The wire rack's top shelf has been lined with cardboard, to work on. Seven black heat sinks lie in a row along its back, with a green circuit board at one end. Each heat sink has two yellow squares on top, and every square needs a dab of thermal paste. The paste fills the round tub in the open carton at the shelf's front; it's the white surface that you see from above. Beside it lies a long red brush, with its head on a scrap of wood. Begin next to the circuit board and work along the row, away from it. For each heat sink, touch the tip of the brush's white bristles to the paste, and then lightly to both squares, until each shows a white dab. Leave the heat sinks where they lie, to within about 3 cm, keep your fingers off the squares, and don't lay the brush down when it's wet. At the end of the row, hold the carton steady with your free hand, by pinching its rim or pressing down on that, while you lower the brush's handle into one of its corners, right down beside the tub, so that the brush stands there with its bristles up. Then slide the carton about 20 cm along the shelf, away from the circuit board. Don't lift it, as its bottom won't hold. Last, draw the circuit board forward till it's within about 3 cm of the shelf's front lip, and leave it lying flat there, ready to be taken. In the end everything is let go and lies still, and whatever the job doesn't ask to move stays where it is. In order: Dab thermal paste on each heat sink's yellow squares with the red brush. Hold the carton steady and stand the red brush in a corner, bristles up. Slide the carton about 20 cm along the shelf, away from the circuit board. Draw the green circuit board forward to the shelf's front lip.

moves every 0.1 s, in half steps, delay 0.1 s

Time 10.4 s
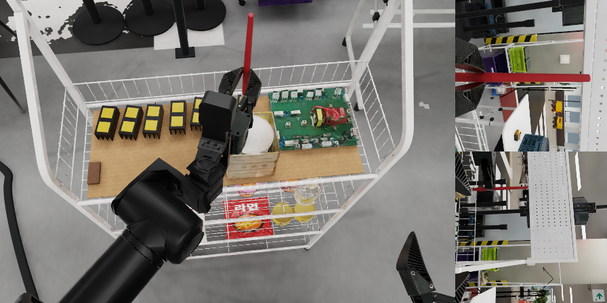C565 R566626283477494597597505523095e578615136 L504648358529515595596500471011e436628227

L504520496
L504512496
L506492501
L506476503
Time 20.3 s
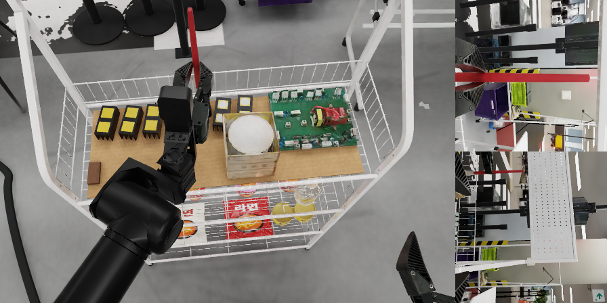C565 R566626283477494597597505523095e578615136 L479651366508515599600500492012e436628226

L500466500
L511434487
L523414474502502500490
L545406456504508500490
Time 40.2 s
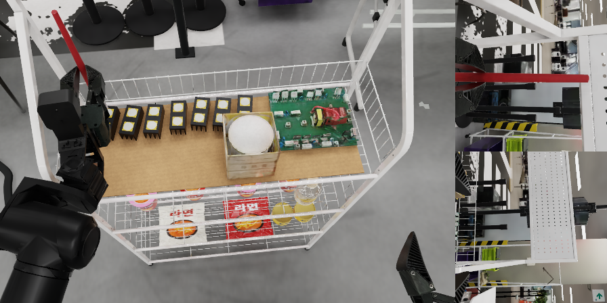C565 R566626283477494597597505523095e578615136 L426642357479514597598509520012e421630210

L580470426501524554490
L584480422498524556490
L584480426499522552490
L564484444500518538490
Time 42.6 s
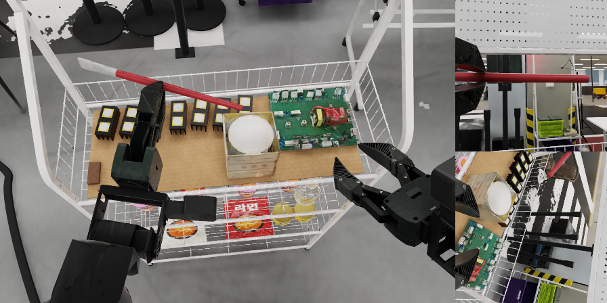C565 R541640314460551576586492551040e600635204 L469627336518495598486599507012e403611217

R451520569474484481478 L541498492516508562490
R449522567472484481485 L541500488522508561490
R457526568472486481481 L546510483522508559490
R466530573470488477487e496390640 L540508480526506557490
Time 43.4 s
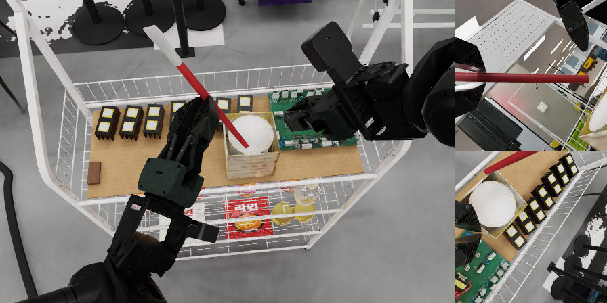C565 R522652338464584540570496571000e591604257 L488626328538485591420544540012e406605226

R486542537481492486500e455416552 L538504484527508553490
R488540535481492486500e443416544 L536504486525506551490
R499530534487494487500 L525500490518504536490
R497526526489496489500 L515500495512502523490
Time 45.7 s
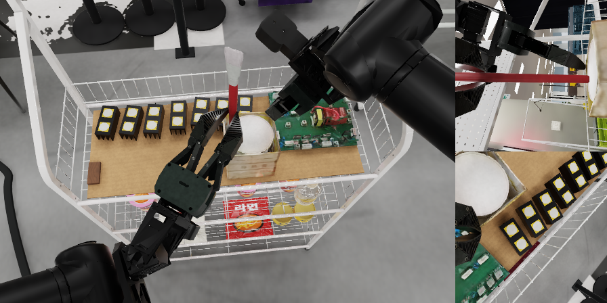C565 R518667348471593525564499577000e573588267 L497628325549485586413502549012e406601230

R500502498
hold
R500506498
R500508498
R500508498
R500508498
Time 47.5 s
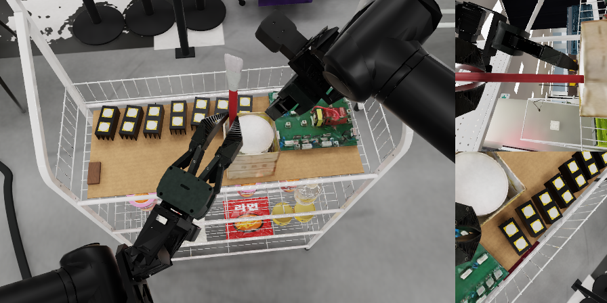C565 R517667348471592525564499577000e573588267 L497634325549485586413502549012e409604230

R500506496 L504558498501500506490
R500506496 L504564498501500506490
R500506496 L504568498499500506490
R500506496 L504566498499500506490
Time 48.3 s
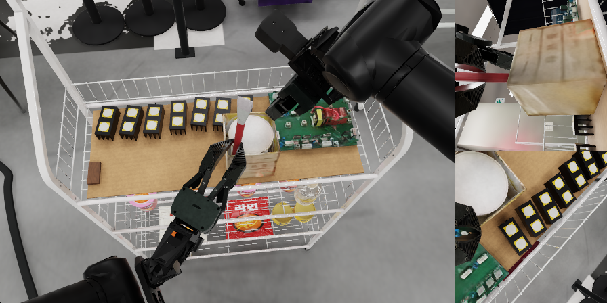C565 R517667348471592525564499577000e573588267 L499656324549488586413496549012e419616229

R500506496 L498508502500500502536
R500506496 L498502502500500502536
R500506496 L500498502500500500530
R500506496 L500498502502500500513
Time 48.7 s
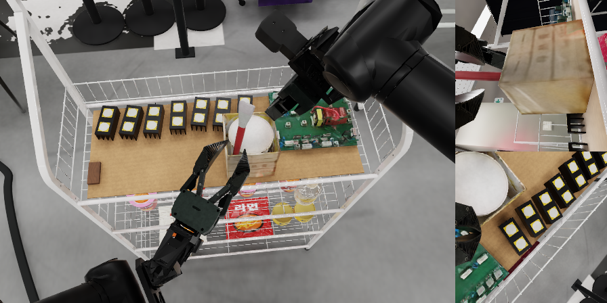C565 R517667348471592525564499577000e573588267 L499657324549488586413495549038e420618228

R500506496
R500506496
R500506496
R500506496
R500506496
R500506496
R500506496
R500506496
R500506496
R500506496
R500506496
R500506496
R507486495500496500514 L488498479
R511464495502494500506 L476496459
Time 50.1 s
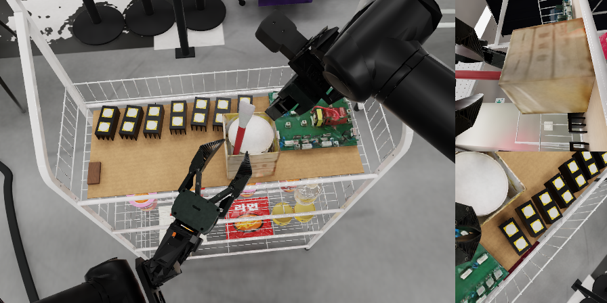C565 R518667348471592525563499577001e575588267 L499657323549487586413495549046e419617228

R515470493514478503510 L466498442498500500509
R511484493525460507507 L467496432498502500509
R518502482530450505519 L465494426498502500511
R510500479532446505516 L465492424498500500507
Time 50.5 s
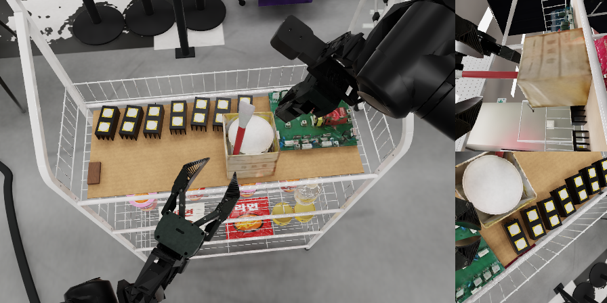C565 R522664346462587530542488590014e592589263 L491655310549487586413494549055e409614221

R514498477532446505523 L468490422498500498508
R515500475532446505517 L468488422498500498505
R508528479526458505519 L472490435498500500506e463486452
R500556480518468504512 L477492449e470488457
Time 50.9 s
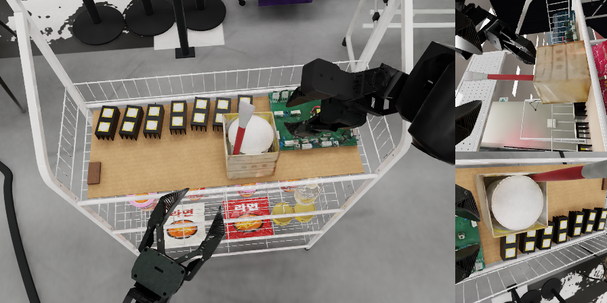C565 R525665342447579532509468594039e606592257 L484653295549487586413495549063e401610214

R496578481512474503513 L488496475
R499584488510482503509 L497500494
R495576489510486501509e479546490
R497564492508488501506e477542490
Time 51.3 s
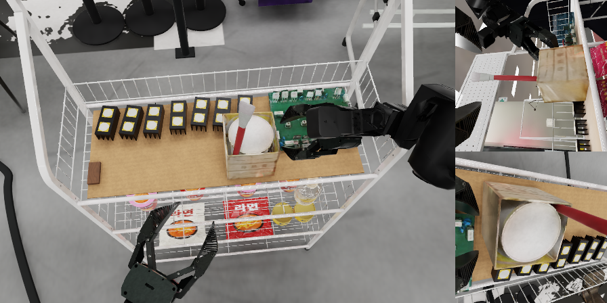C565 R523680339441576529495461592051e606598254 L482653292549487586413495549065e399609210

R486530499504494502500
R479506504
R460492502
R450490501
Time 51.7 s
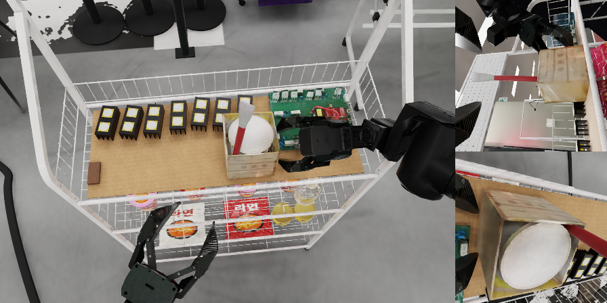C565 R520688337440575528492459591055e602603254 L483652291549487586413495549065e399609210

R434490495
R413488489
R405488486
R411488487
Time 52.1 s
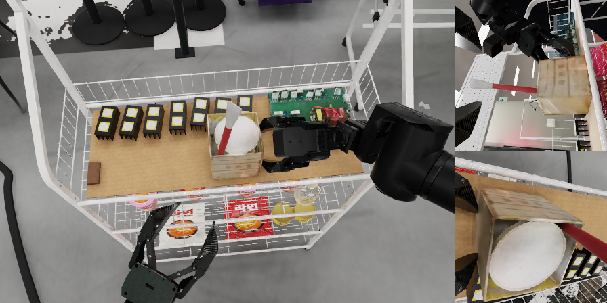C565 R509688337441575529493459591056e596605256 L483652291549487586413495549065e399609210

R415490489
R416492492
R414492491e443516504
R414490491e441514502
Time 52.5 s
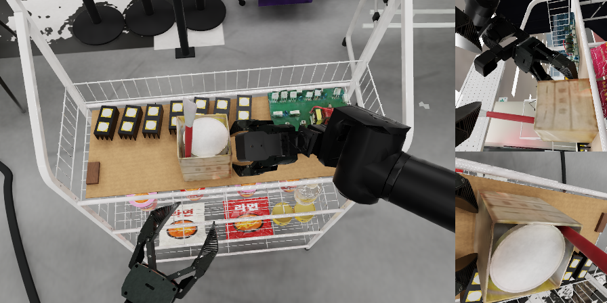C565 R493688335441575529492459591057e586606258 L483652291549487586413495549065e399609210

R416490492
R420490492
R432490495
R440490496
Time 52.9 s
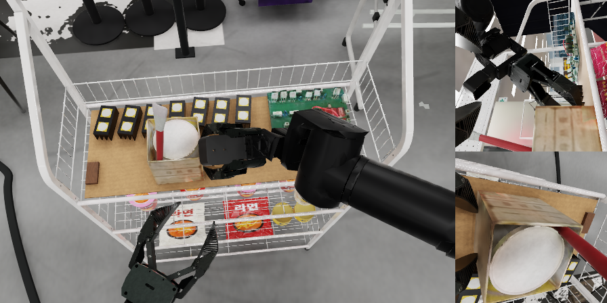C565 R477688333441575529492459591057e573608258 L483652291549487586413495549065e399609210

R454490499
R462490498
R476490498
R484490498
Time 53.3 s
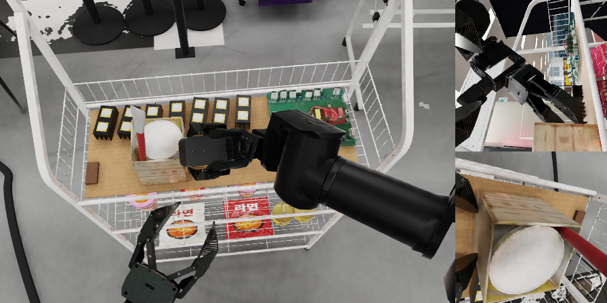C565 R471688333441575529492459591057e567608258 L483652291549487586413495549065e399609210

R488490499
R488490499
R488490499
R488490499
R488490499
R492492499
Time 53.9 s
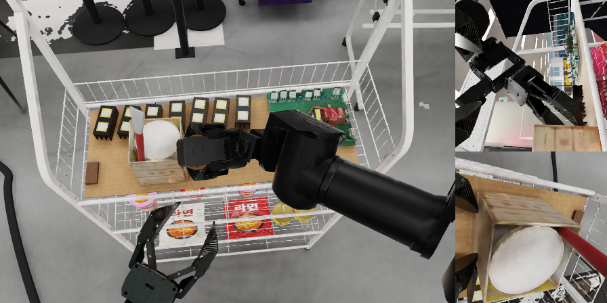C565 R470687333440575529492459591057e567608258 L483652291549487586413495549065e399609210

R496496500
R496496500
R496496500
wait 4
R530488503500502500500
R562476506500504500500
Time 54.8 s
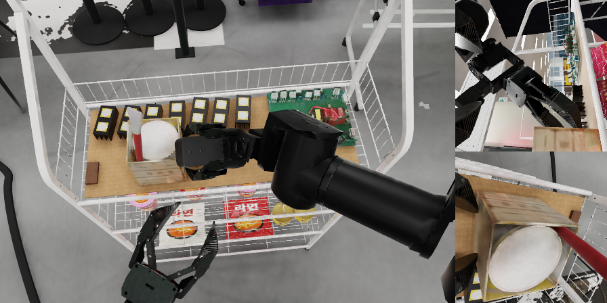C565 R470685332439574528492458591057e570608258 L483652291549487586413495549065e399609210

R581480516492522499500
R577488518486538501500
R573488513484550502500
R583494516480560500500
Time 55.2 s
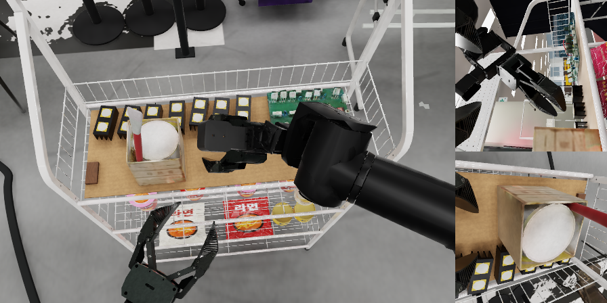C565 R485680336446575537516466593057e579608258 L483652291549487586413495549065e399609210

R583492516478562502500
R583490516478562502500
R587494515476562502500
R583494514476562502500
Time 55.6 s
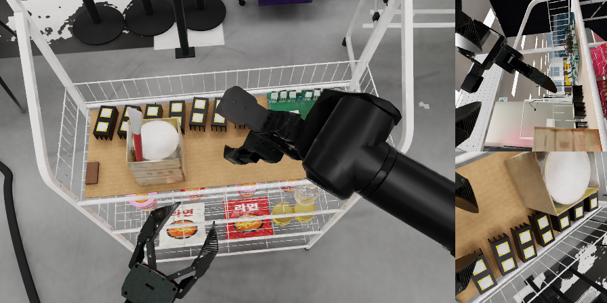C565 R501676340463581546557481580057e578611256 L483652291549487586413495549065e399609210

R591498515476562502500
R593502511476562504500
R611514511474564501500
R618524508472564503500
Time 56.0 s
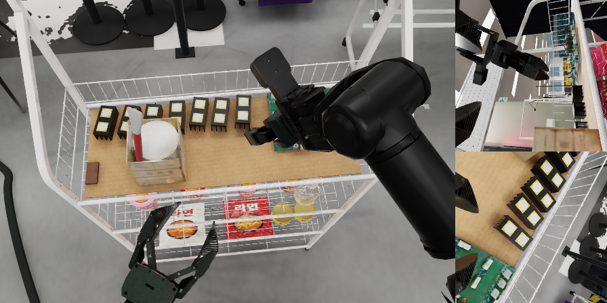C565 R519673345482587546588492548057e571614254 L483652291549487586413495549065e399609210

R622532506474560503500
R620536502476554504500e507482515
R591528499482538502500e520478516
R572522501486528499500
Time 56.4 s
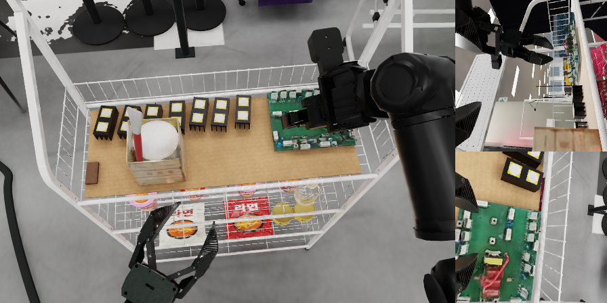C565 R539676347495592538599500515057e567612255 L483652291549487586413495549065e399609210

R531516495492512499500
R513512491
R509510491
R509510491
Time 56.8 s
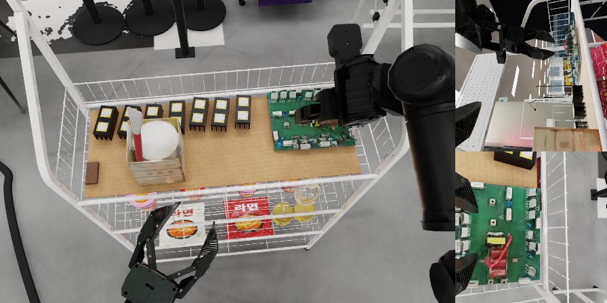C565 R544677348497593536600500506057e568611257 L483652291549487586413495549065e399609210

R509510491
R509510491
R507508493
R505506494
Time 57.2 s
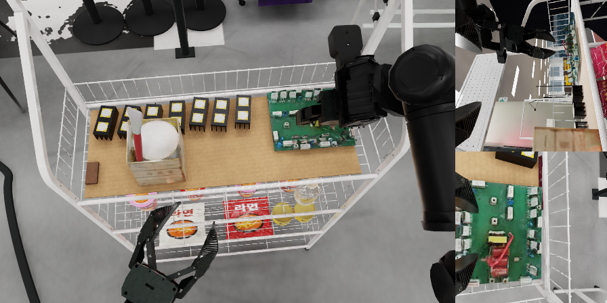C565 R545678347498594535600500506057e568611257 L483652291549487586413495549065e399609210

R502504496
hold
hold
hold
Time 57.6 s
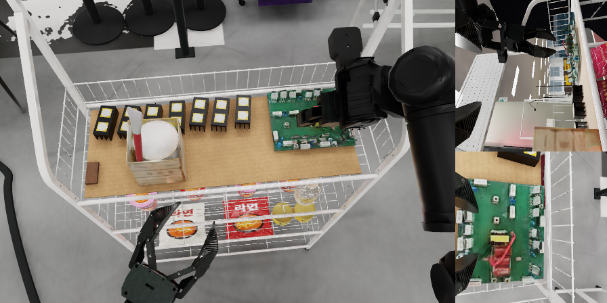C565 R545678347498594535600500506057e568611257 L483652291549487586413495549065e399609210

R499514506
R499526510
R503534512
R503536514
R501534512e513476515
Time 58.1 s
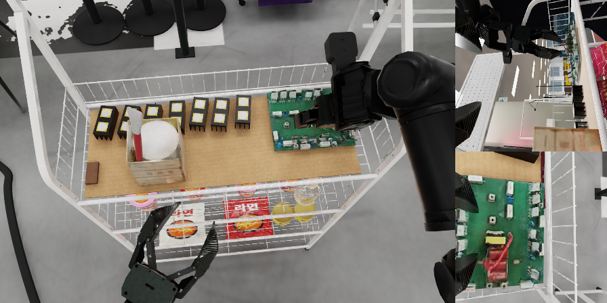C565 R545684349498594535600500507057e569609258 L483652291549487586413495549065e399609210

R501532510e510474517
R515522493
R505510474
R502504460
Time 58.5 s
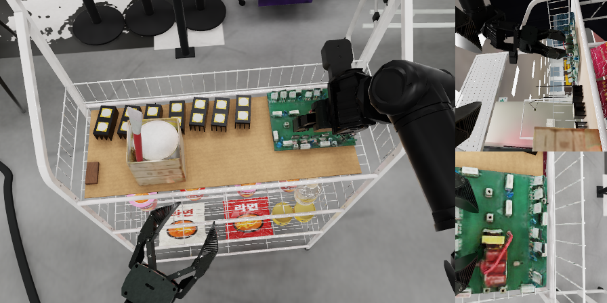C565 R545689349499594534600499506057e572608258 L483652291549487586413495549065e399609210

R501500452500498502500
R503502448e536544461
R505502448500496500500e540538464
R510504461
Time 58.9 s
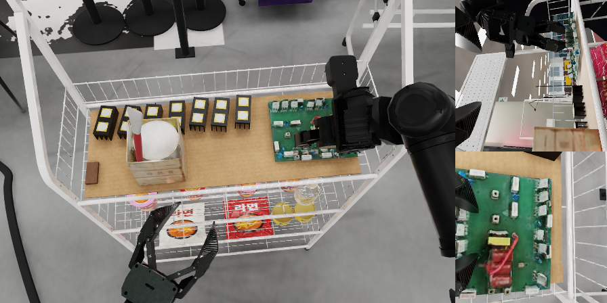C565 R546689338498594535600500507057e577618250 L483652291549487586413495549065e399609210

R501504468
R500480478
R500458484e514500499
R494436475508498503504e524514480
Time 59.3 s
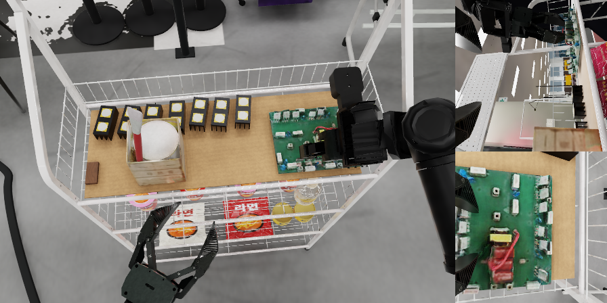C565 R546685332497594534600500509057e580624244 L483652291549487586413495549065e399609210

R504426460514496501500
R496432439522490504513
R493434435532488505511
R496448443528490503513e564532422
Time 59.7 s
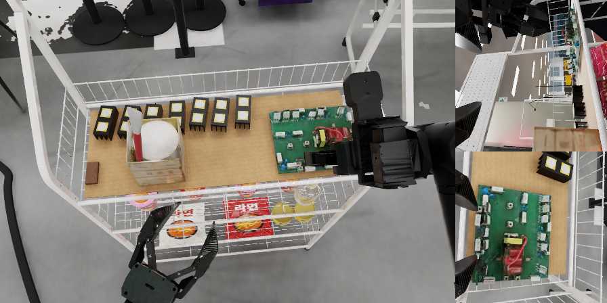C565 R546671321493588547599500515067e585630235 L483652291549487586413495549065e399609210

R496456457522494502508e572510445
R498476478512496501505
R493492491
hold
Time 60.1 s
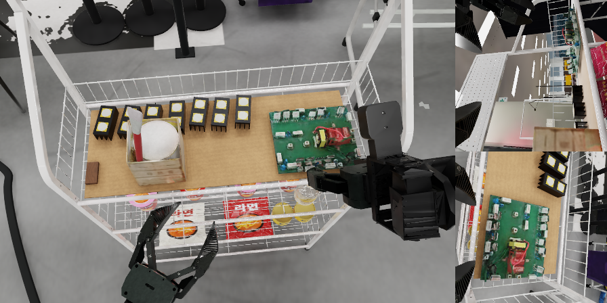C565 R546666315490583555598500518075e593633226 L483652291549487586413495549065e399609210

hold
hold
hold
hold
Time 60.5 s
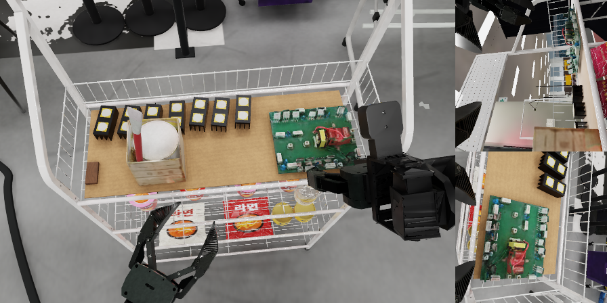C565 R545666316490583555598500518075e593633226 L483652291549487586413495549065e399609210

hold
hold
hold
hold
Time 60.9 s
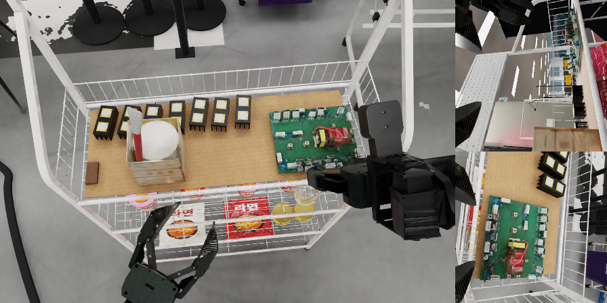C565 R545665316490583555598500518075e593633226 L483652291549487586413495549065e399609210

hold
hold
hold
hold
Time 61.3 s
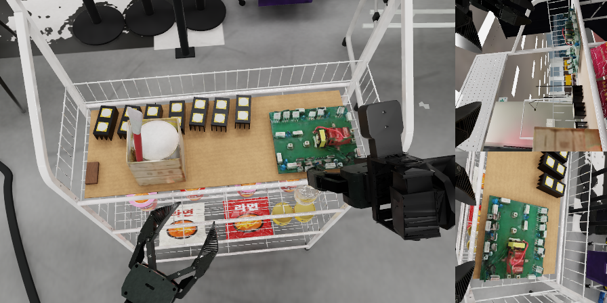C565 R545665316490583555598500518075e593633226 L483652291549487586413495549065e399609210

done
